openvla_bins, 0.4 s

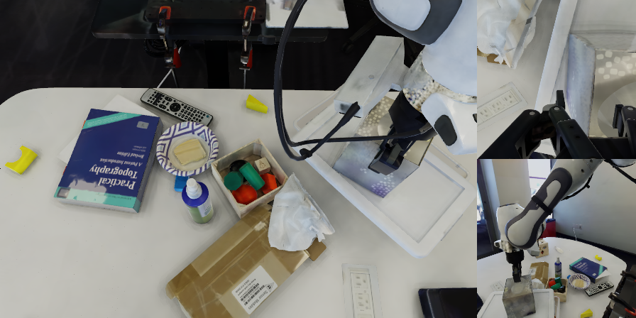R 243 -4 521, 0 45 89, 56 -74 37, 45. Camera 687, 0 -45 -89

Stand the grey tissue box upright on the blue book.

128 127 128 130 128 131 2
